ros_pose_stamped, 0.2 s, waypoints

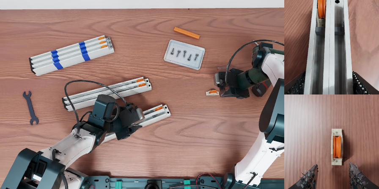R 345 -263 38, -4 49 -87, 100 3 -3, 35. L 229 65 41, 26 -66 -70, -93 -37 0, 42. Camera 21 10 900, 34 4 -94, 1 -100 -4
right_pose: {position: {x: 0.3454, y: -0.2628, z: 0.0382}, orientation: {x: -0.677, y: -0.690, z: -0.167, w: 0.193}}
right_gripper: {position: 0.0353}
left_pose: {position: {x: 0.2290, y: 0.0651, z: 0.0415}, orientation: {x: 0.764, y: -0.518, z: 0.318, w: 0.217}}
left_gripper: {position: 0.0420}

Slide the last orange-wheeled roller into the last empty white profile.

right_pose: {position: {x: 0.3478, y: -0.2620, z: 0.0431}, orientation: {x: -0.676, y: -0.690, z: -0.177, w: 0.190}}
right_gripper: {position: 0.0343}
left_pose: {position: {x: 0.2290, y: 0.0649, z: 0.0415}, orientation: {x: 0.764, y: -0.518, z: 0.319, w: 0.217}}
left_gripper: {position: 0.0000}
